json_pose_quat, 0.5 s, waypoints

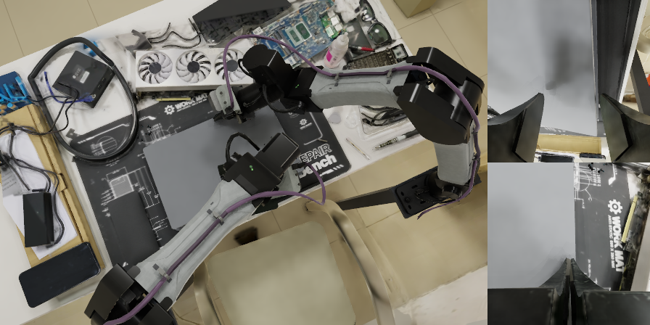R 367 16 44, 10 90 -43, 98 -2 19, 0. L 189 61 66, 10 2 -99, -98 18 -10, 63. Camera 106 67 812, 17 -8 -98, -42 -91 0
{"right": {"position": [0.367, 0.016, 0.044], "rotation": [0.308, -0.567, -0.628, -0.434], "gripper": 0.000}, "left": {"position": [0.189, 0.061, 0.066], "rotation": [0.045, -0.640, 0.767, -0.027], "gripper": 0.063}}

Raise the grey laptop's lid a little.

{"right": {"position": [0.360, 0.004, 0.063], "rotation": [0.310, -0.585, -0.629, -0.407]}, "left": {"position": [0.215, 0.058, 0.105], "rotation": [0.067, -0.635, 0.767, -0.061], "gripper": 0.060}}
